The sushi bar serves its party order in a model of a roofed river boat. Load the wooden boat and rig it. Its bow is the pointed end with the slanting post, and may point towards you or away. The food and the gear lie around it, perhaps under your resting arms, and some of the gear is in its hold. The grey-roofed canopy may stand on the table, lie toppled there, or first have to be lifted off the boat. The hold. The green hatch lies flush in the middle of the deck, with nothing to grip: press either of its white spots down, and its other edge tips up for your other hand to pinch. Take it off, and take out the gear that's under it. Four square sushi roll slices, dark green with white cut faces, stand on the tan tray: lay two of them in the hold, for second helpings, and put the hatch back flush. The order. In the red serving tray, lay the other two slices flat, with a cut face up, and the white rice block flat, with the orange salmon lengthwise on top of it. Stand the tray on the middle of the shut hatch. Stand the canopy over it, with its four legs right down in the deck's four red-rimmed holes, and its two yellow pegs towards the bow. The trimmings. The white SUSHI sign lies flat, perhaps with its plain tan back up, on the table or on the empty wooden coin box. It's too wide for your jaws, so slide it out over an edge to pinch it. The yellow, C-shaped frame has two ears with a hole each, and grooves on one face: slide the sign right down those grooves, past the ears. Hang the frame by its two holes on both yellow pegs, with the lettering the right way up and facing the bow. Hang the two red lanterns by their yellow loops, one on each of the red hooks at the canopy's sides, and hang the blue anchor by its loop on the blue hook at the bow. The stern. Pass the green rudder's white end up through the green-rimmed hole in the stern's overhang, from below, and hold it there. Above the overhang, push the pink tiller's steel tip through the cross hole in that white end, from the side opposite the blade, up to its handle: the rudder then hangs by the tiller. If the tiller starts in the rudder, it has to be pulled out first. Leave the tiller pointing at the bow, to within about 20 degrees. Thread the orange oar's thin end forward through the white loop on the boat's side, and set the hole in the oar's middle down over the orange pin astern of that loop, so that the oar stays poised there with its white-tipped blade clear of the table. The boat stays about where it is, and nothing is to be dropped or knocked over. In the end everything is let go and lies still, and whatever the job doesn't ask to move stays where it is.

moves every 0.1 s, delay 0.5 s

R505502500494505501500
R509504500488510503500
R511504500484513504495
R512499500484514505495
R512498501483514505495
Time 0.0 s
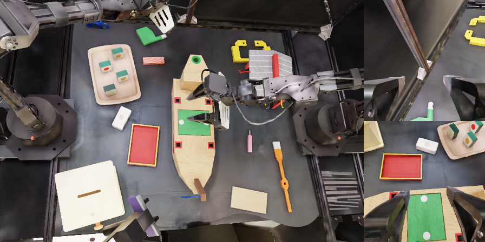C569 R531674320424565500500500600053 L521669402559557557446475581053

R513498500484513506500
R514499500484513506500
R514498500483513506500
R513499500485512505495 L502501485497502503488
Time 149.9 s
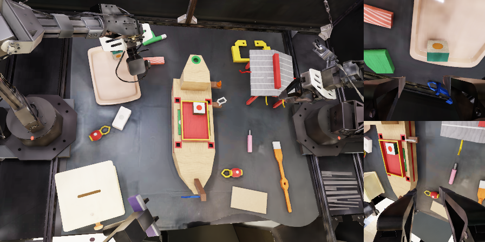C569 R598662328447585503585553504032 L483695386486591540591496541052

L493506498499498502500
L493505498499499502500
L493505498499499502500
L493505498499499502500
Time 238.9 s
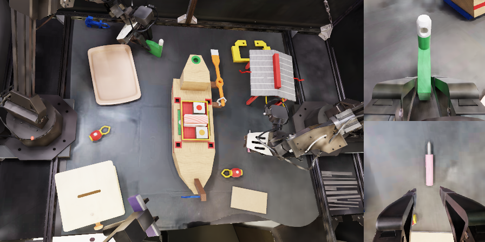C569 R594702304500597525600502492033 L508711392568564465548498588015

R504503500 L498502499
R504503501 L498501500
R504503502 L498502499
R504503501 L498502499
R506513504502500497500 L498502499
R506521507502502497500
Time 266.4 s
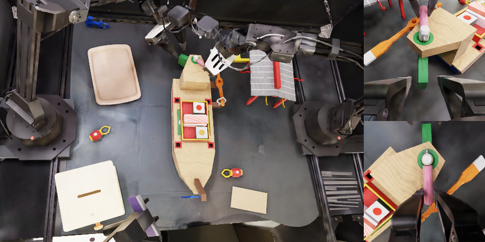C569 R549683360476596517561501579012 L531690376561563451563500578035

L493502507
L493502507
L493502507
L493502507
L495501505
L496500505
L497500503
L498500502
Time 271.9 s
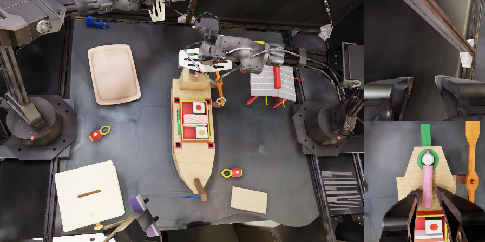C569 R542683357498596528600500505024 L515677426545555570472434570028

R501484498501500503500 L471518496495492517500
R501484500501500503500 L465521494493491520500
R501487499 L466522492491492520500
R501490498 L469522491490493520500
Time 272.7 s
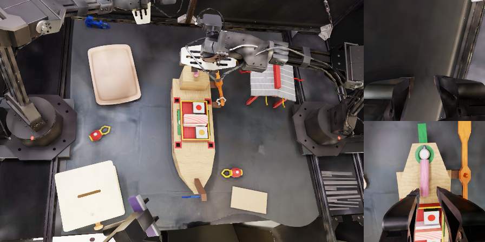C569 R542678356500596528600499504024 L493686424507571570477433571027

R501491499 L474517492486497520500
R501491499 L475516493485498519500
R501491499 L477515494484499519500
R501491499 L478513495484499518500
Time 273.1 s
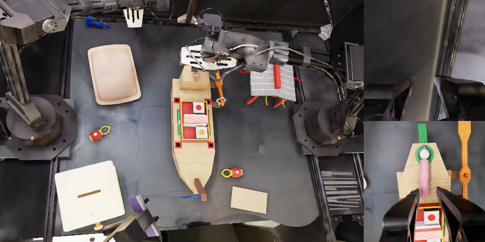C569 R542678356499596528600500504024 L483692420485580559488440579027

R501490499 L480512495484499517500
R502493499 L487510497489500512500
R501495500 L489508498490500510500
R501498500 L490508498489501510500
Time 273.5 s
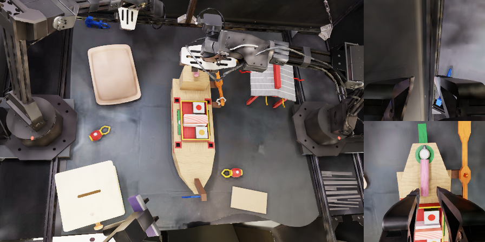C569 R542678356499596528600500504024 L474696417466584543497453588027

R501498501 L491508497489501510500
L492507499492501508500
L493506499493501507500
R501498501 L492507497491501507500
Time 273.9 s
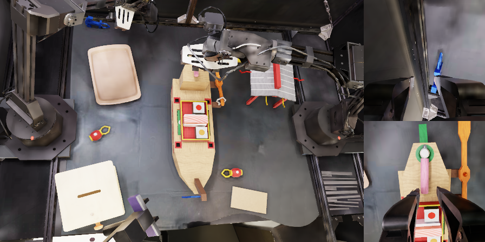C569 R542676355498596528600501504024 L468698414453583528503469595027

R501498500 L492507496490501508500
L492507497490501508500
L494505499493500506500
L497505501496500504500
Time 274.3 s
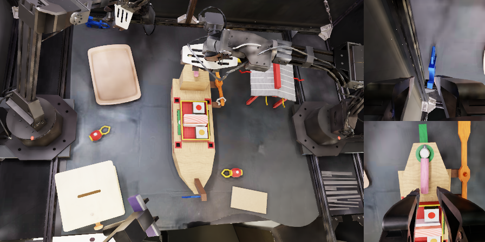C569 R542676355498596528600501504024 L466700413446582519506481598027

L498504502
L498504501
L498504502
L499504502
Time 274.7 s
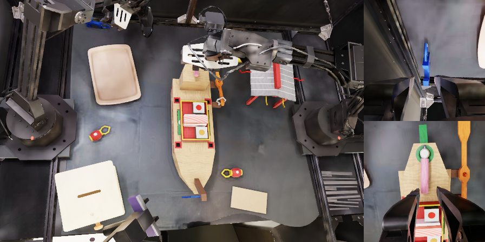C569 R542675355498596528600501504024 L464701411441580511507492599027

R501502499 L499505502
L498505502
L498505502
L498504502
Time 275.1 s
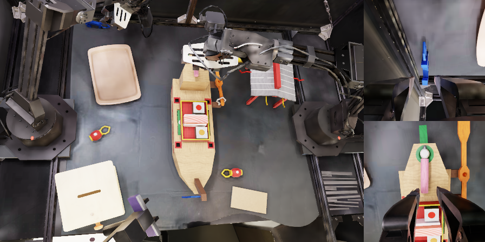C569 R543675355498596528600501504024 L464701411440580509507494600027

L498505501
L498504502
L498505502
R514500502498501500500 L493512501
R530499503497501500500 L487519501499501503500
R539498504495502501500 L482525499498502504500
R528500507496502500500 L485520499499501504500
R528501508496503500505 L488518499499501503500
R534504506495503499505 L489517500499501503500
R540502507495503500500 L486518500499501503500
R528503507496503500500 L489515500499501503500
R528503506496503500500 L489514499499500503500
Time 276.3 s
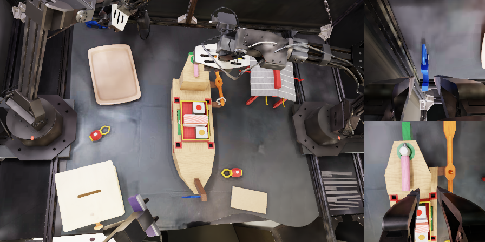C569 R552674355498597525600501504024 L461705411440580509508494600027

R533505504495502499500 L490514499498500503500
R540504506494503499500 L489515499498501503500
R527504506496503500500 L490513499499501503500
R528506506496503499505 L492510498499501503500
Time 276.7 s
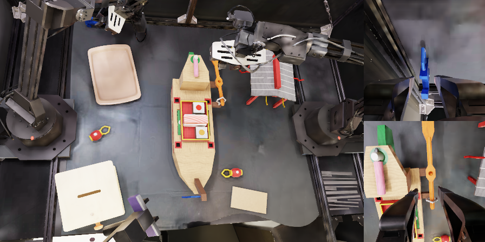C569 R563674357498598521600501502028 L458708412440579510508494599027

R532506504495502499505 L494508498499500503500
R541506506493503499500 L495506498498500503500
R528505505495503499500 L495507498498501503500
R528505505495503499500 L497505500
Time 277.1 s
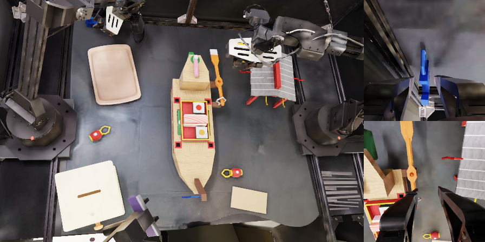C569 R574673358499599517600501500028 L456711412440579510508494599027

R533507503494502498500 L499502501500501502500
R537507504494503498500 L499500503
R528507504495503498500 L500501502
R523506503495503499505 L499501503
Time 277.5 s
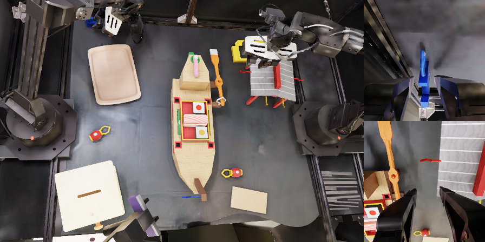C569 R586673360498599512600502498032 L456711412440579510508494599027

R521507502495502499505 L500502503
R520507503495502498500 L499502503
R517507503496502498500 L500502501
R513507502496502498500 L498503501
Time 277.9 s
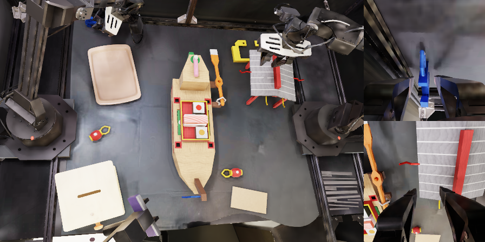C569 R597672362499600508600502496032 L456711412440579510508494599027

R511507502496502499500 L500502502
R509507502496502499500 L499502502
R509507502496502498500 L499502502
R508507502497502498500 L499503502
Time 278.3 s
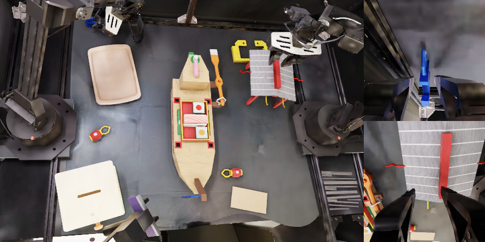C569 R604672362499600505600501495037 L456711412440579510508494599027

R508506502497501498500 L499502502
R505507502497501499500 L499502502500501501473
R502507502497501499500 L499503501500501501473
R501507501497501498500 L499503501500501501486
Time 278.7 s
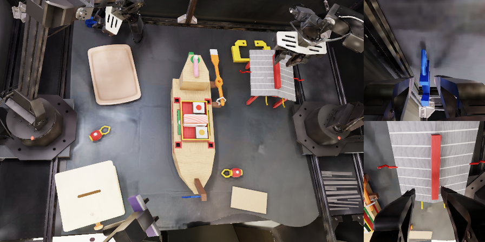C569 R608672363499600503600502494037 L456711412440579510508494599027

R500507501497501498500 L499502501500501501491
R499507502498501498500 L498502501500501502491
R499508502497501498500 L499502501500501501491
R499507502498501498500 L499502501
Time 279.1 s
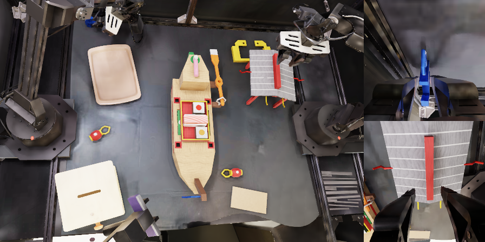C569 R610672363499600503600501494037 L456711412440579510508494599012

R499507501497501499500 L499502502
R500507501497501498500 L499503501
R499506502 L499502501
R500507501497501498500 L498502501
R499507502 L499502501
R499507502 L499502501
R498507502 L499502501
R499507502 L498502501
R499507502 L499502500
R499507502 L499502500
R499507502 L498503500
R499507502 L499502500
R499507502 L499502499
R499507502 L499483495
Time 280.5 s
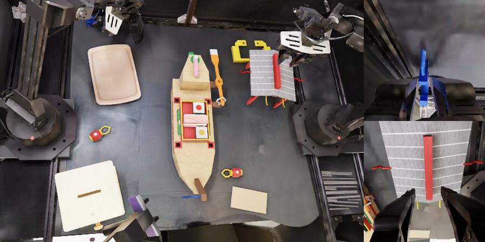C569 R610672363499600502600501494037 L456711412440579510509493599010

R499506502 L500465491498501500491
R499504501 L507461479496503496491
R499502502 L512468469494505493491
R499503501 L516478464493506492491
R499502501 L517484461492506490491
R499503501 L517487459491507490491
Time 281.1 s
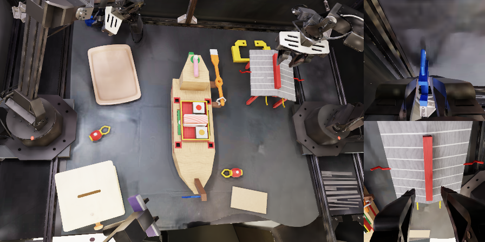C569 R610673363500600501600500493037 L456711412439579510509494599010

R498502501 L517488459491507489491
R499502501 L518489458490507489491
R498502501 L518490457490507489491
R499502501 L517490457490507490491
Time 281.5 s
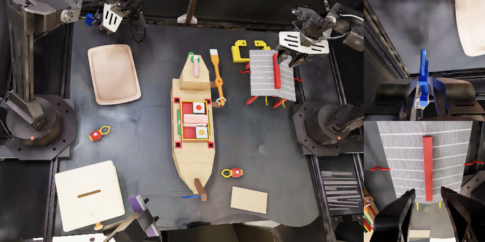C569 R610673363500600501600500493037 L459699403446584507513500599010

R499502501 L519491457490507490491
R499502502 L519492457490507489491
R499502501 L519492458490507489491
R499502501 L520495458490507490491
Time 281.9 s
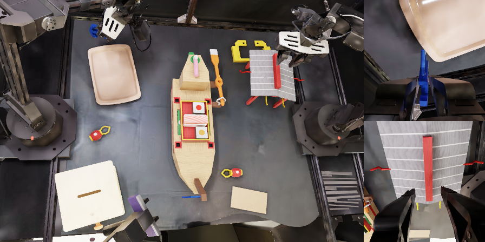C569 R610673363500600501600500493037 L465696390458591502521508597010

R499502501 L521496458490508490491
R499503501 L522497458489508490491
R499503501 L522497458489508489491
R499502501 L522498457489508489491
